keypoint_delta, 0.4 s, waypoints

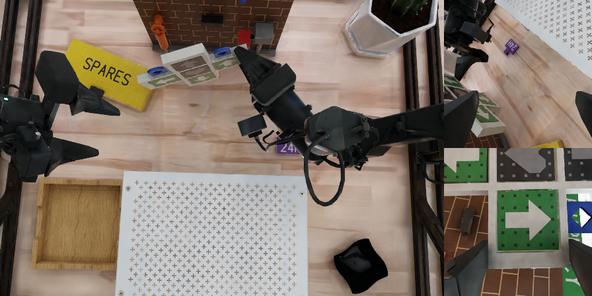R 34 523 222, -64 -4 77, -12 -98 -15, 61. L -175 483 92, 76 65 -3, -52 59 -62, 75. Camera 742, 0 99 14, 100 0 0

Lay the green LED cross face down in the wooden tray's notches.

R489481489436435428448521416 L501499501500502500504494504
